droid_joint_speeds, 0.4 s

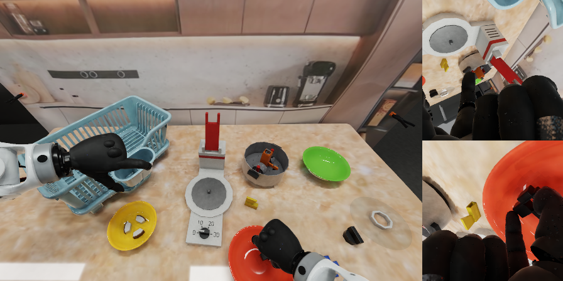R joints -100 -30 48 -123 -86 11 22, 299 -167 49, 0 1 -100, -92 -40 0, 35, tips -8 -130 187, -8 -169 186, -10 -141 106, 3 -138 95, 18 -131 88. L joints 43 -13 -24 -105 60 -24 22, 430 207 228, -2 -30 -95, 67 -71 21, 64, tips -26 116 187, -20 195 186, -14 141 92, 4 140 85, 17 139 82. Camera 170 -9 615, 70 1 -71, 1 -100 0

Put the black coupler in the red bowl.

[0.00, -0.04, -0.03, 0.06, -0.03, 0.00, -0.03, 0.83, 0.000, 0.000, 0.000, 0.000, 0.000, 0.000, 0.000, 0.000, 0.000, 0.000, 0.000, 0.000, 0.000, 0.000, 0.000, 0.00, 0.00, 0.00, 0.00, 0.00, 0.00, 0.00, 0.30, 0.000, 0.000, 0.000, 0.000, 0.000, 0.000, 0.000, 0.000, 0.000, 0.000, 0.000, 0.000, 0.000, 0.000, 0.000]
